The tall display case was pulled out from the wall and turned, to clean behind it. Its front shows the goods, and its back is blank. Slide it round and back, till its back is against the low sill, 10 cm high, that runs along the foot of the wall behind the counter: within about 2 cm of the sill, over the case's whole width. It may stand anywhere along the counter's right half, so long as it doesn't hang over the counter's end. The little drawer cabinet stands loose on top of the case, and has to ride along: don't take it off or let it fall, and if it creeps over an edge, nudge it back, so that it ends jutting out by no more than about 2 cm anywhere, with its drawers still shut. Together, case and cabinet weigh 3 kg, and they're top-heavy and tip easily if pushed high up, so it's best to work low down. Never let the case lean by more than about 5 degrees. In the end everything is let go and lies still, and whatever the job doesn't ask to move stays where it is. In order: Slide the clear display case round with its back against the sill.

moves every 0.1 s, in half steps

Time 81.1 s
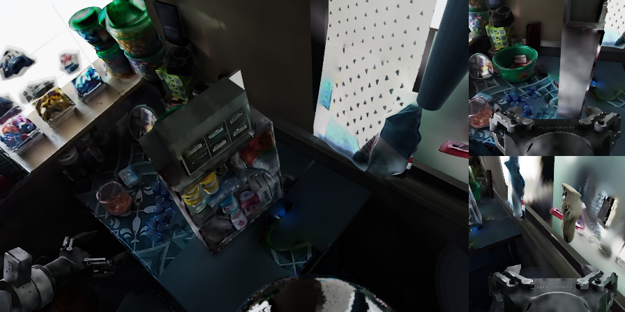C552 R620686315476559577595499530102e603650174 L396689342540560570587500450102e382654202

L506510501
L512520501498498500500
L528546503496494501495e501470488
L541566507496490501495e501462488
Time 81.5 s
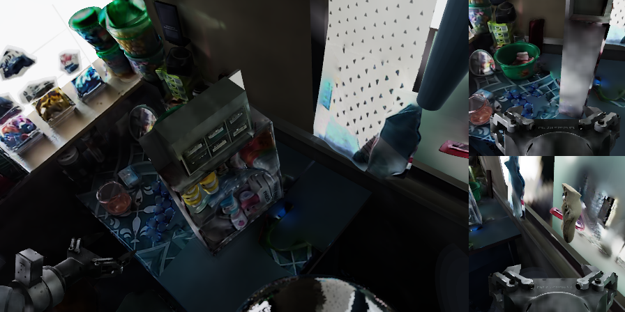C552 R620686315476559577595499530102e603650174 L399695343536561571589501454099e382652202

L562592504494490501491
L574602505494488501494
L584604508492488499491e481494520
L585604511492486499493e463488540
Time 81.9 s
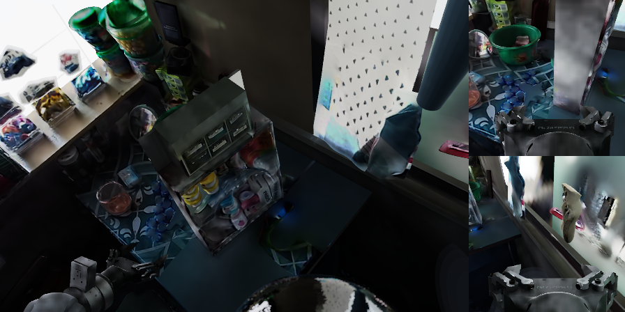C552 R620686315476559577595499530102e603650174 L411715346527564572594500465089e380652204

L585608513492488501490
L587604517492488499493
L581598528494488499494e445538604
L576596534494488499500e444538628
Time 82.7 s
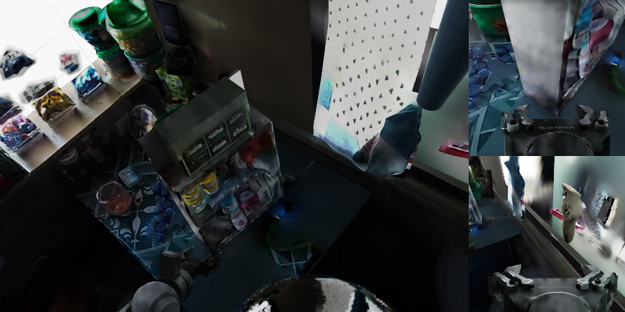C552 R620686315476559577595499530102e603650174 L435749359516570570598499478080e367667239

L508528529e492508549
L502518518
L499510508
L498504504
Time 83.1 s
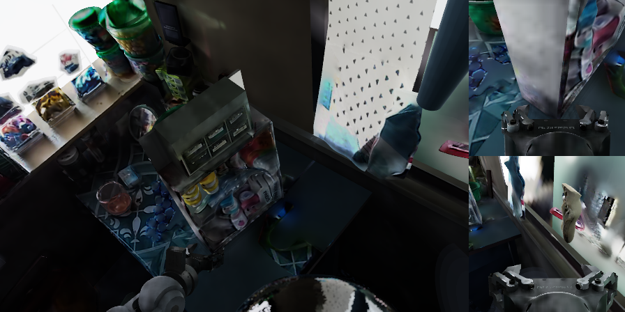C552 R620686315476559577595499530102e603650174 L436752362516570570598499478080e366669245

hold
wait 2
L500500504
L499500506
L501498512
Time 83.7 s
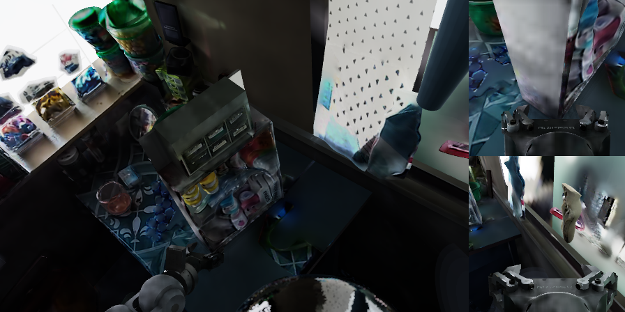C552 R620686315476559577595499530102e603650174 L436752363516570570598500478080e366669246

L500500516500498500500
L495498524500500500500e493490527
L493500527500504498500e488480533
L479498538502514500500
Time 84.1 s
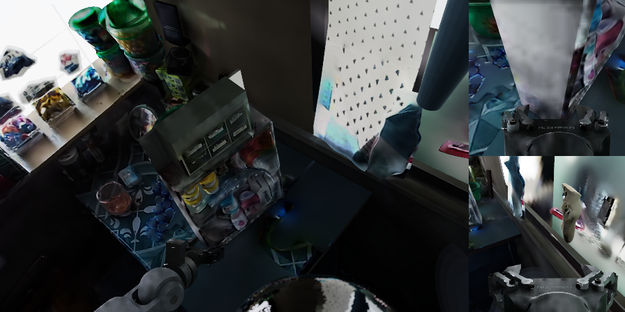C552 R620686315476559577595499530102e603650174 L436752367520570568597498475080e364667251

L464498544502518502500
L446496558503520504500
L439496567503520504500
L441496571503520504500
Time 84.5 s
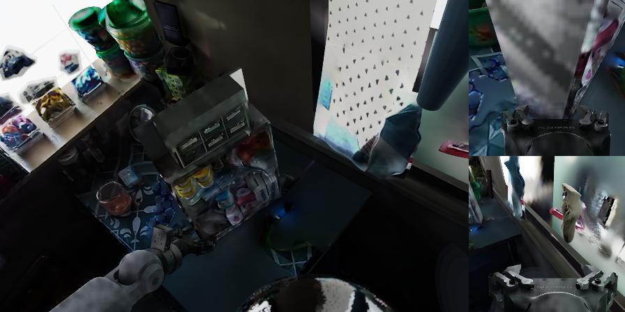C552 R620686315476559577595499530102e603650174 L431752375532570564591497458081e361660259

L445496572503520504500
L451496571504522502500
L453496573504522502500
L456496575504520502500
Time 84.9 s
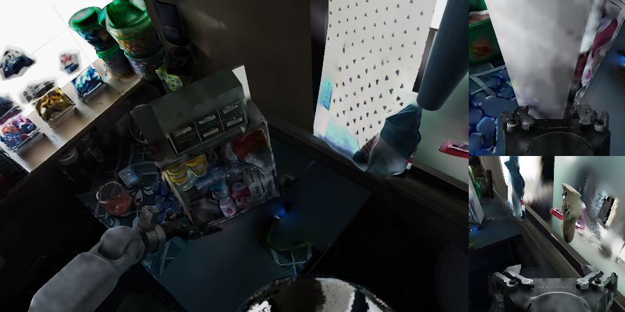C552 R620686315476559577595499530102e603650174 L426752386543570557581497442081e362660268

L462496578504520502500
L478496578504520502500
L492496578502520502500
L511494572502520500500
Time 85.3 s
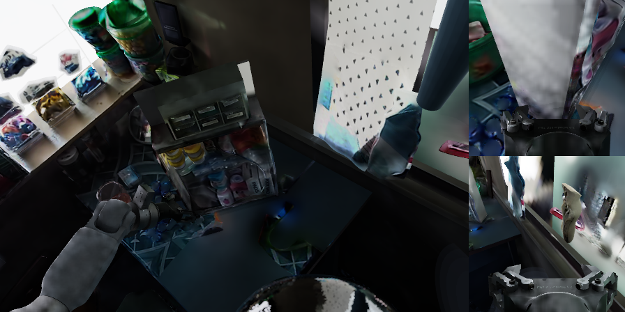C552 R620686315476559577595499530102e603650174 L423753397549571551572499431081e367669277

L526494566502518498500
L500500500500500500500
L500500500500500500500
L504516480497512508500
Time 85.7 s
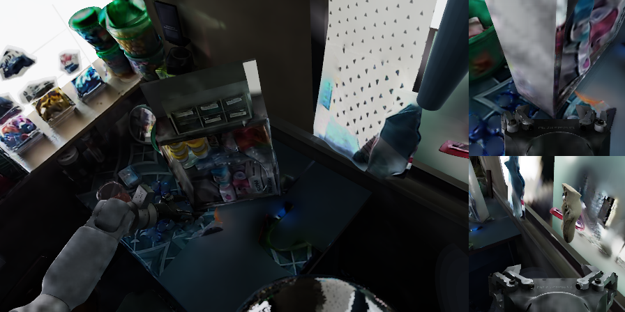C552 R620686315476559577595499530102e603650174 L423754398550572548569500428080e367670278

L517496512500506498500
L496502501
hold
hold
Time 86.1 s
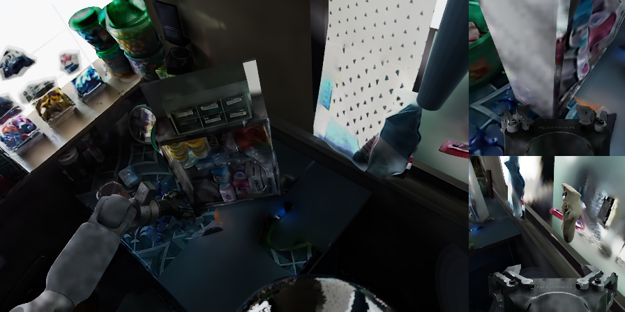C552 R620686315476559577595499530102e603650174 L424754399551571547568499427080e368671280

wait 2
L500500500
L500500502502500498500
L499500506502498496500
L499500508502496496500
L498498514504496497500
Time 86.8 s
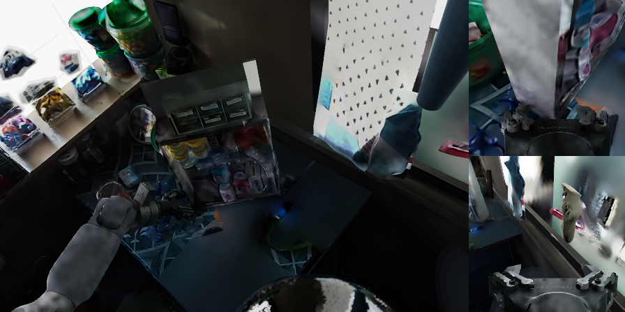C552 R620686315476559577595499530102e603650174 L424754400552570549569499428080e369672280

L498498516505496495500
L501498522502500496500
L503498527502504498500
L510494531502508498500
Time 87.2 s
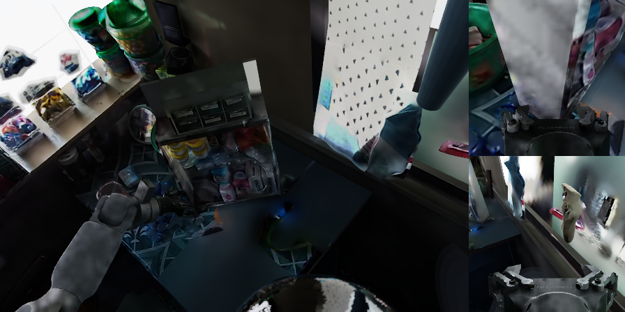C552 R620686315476559577595499530102e603650174 L425754403554568548568498426080e371675282

L512496534502510498500
L517490540502510498500
L526488537502510498500
L534488534504510499500
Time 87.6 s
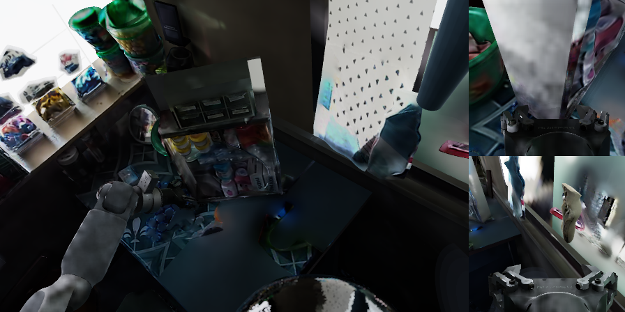C552 R620686315476559577595499530102e603650174 L428754409557569545562499422081e375678290

L539490529502512496500
L543490525502512496500
L543492524502512496500
L546492520502512496500
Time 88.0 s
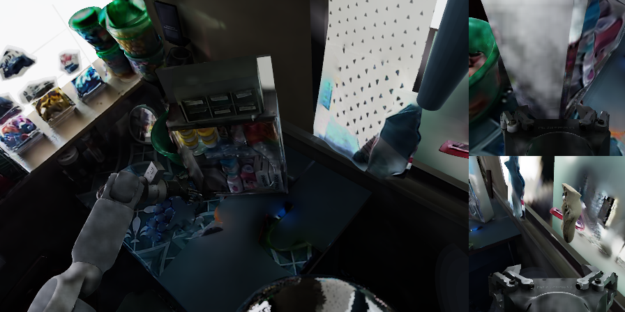C552 R620686315476559577595499530102e603650174 L433754414560569541557500418081e380680297

L548494518500512496500
L550494516500512496500
L552494517500512496500
L553496515500512498500
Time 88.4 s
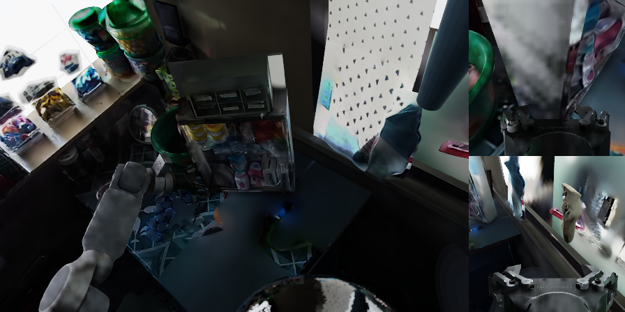C552 R620686315476559577595499530102e603650174 L439754418563569537551499414081e385680303

L553496513500512498500
L553496513500512496500
L553496511500512496500
L551496510500512496500
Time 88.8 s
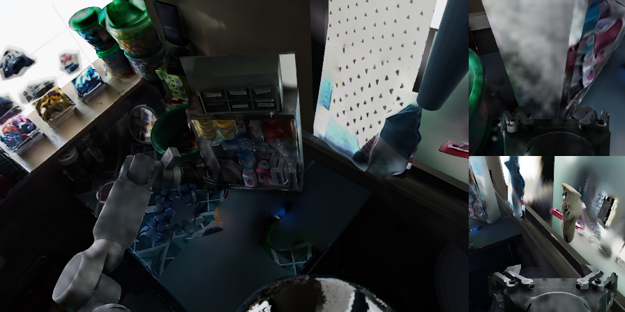C552 R620686315476559577595499530102e603650174 L445753421565569533546499411082e390681309

L549498508500512496500
L544496505500510496500
L538498503500508498500
L528498499500506498500
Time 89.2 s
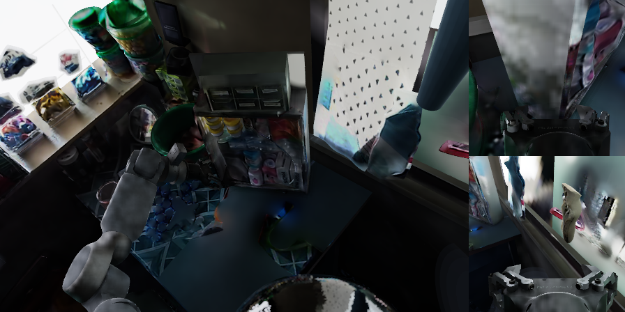C552 R620686315476559577595499530102e603650174 L450753423566569530542499409082e394681313

L523496497
L521496497
L519496496e508510499
L519498496
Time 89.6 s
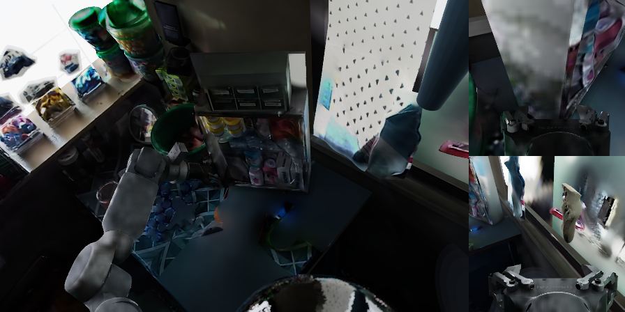C552 R620686315476559577595499530102e603650174 L450753423566569530542499409081e395681314

L521496497
L517496496
L517498496
L515498496
L513498496
L513498496
L513498496
L513498496
L513498496
L513498496
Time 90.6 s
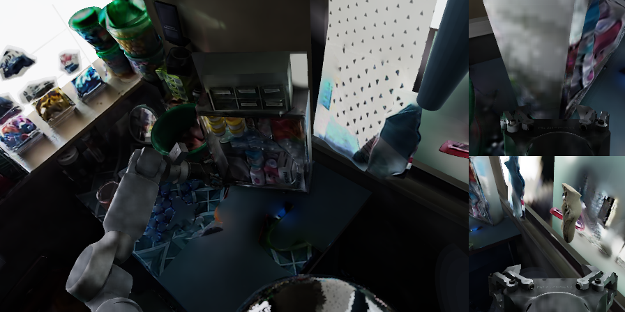C552 R620686315476559577595499530102e603650174 L451753423567568530541499409081e395682314

L511498495
L510498497
L508498497
L508498497
L508498497
L508498497
L508498497
L508498497
L508498497
L508498497
L508498497
L508498497
L510498499
L512498499
L518500502500506498500
L522500505500508500500
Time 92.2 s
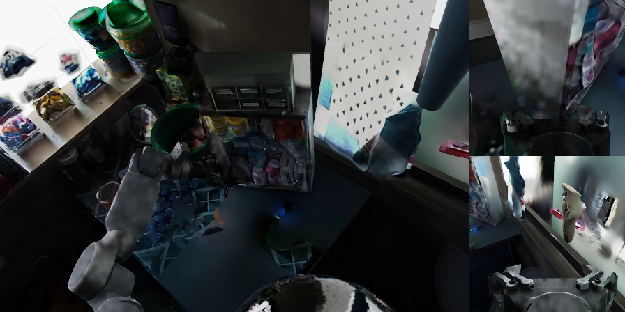C552 R620686315476559577595499530102e603650174 L453753423568568528539499408081e397682315

L527500509500508500500
L529500512500510500500
L533500514500510500500
L532500516500510500500
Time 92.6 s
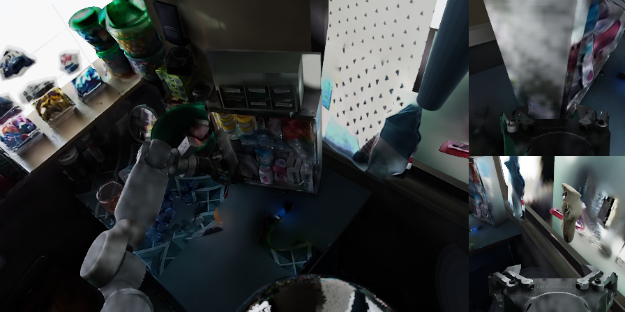C552 R620686315476559577595499530102e603650174 L459753425570568524533499406081e403680321

L532500516500512500500
L532500516500512500500
L530502518500510500500
L528502520498510500500
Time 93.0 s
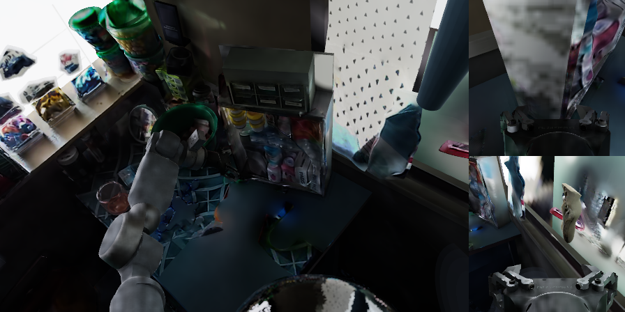C552 R620686315476559577595499530102e603650174 L466753428572567517524499403081e413676329

L517502524498502500500
L510502530
L500504532500484500500
L494502535500474502500e470522478
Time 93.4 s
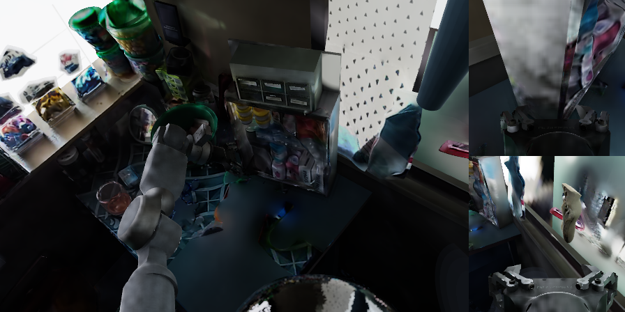C552 R620686315476559577595499530102e603650174 L470753431572568517525498403081e423672336

L500500500500500500500
L500500500500500500500
L491498511494490501500
L485506506498492502500
